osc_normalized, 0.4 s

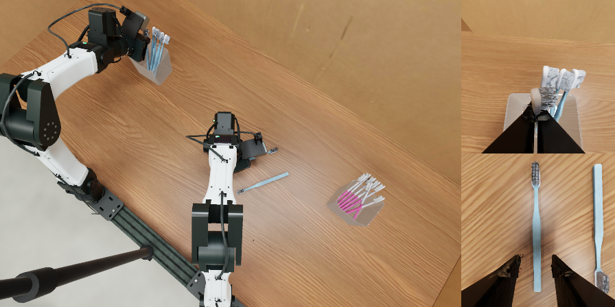R 375 -46 38, 29 -21 -93, -56 -83 2, 35. L 470 420 144, 76 6 -65, 7 -100 0, 5. Camera 170 -147 946, 21 15 -97, 62 -79 1

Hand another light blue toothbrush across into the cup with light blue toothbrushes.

[-0.008, 0.009, -0.087, -0.006, -0.006, 0.016, 0.27, -0.002, 0.006, 0.003, 0.006, -0.004, 0.001, 1.00]
